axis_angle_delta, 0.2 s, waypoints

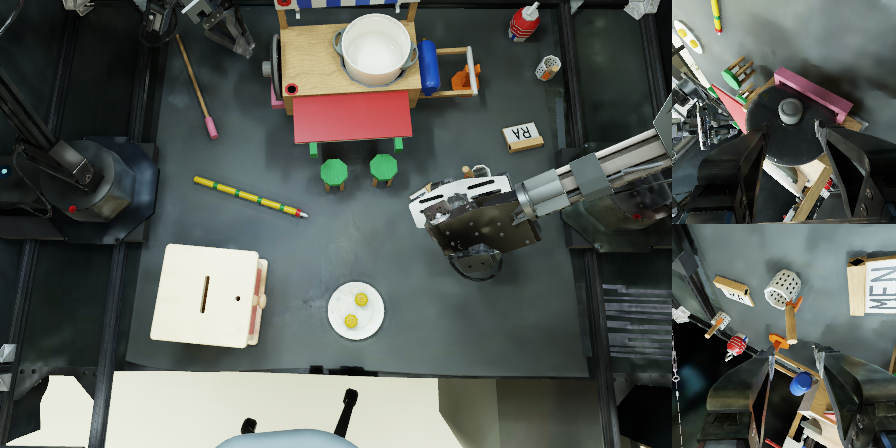R 8 -180 101, 56 -33 -76, -15 86 -49, 33. L 235 196 127, -52 -54 -66, 77 5 -64, 39. Camera -239 26 818, 22 1 -97, 2 -100 -1

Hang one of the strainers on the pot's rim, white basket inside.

right position: 0.4 -0.3 -0.6; rotation: -0.05 -0.97 -0.24 0.2; gripper: 3.4
left position: 0.0 0.0 0.0; rotation: -0.14 -0.81 0.57 0.4; gripper: 3.9
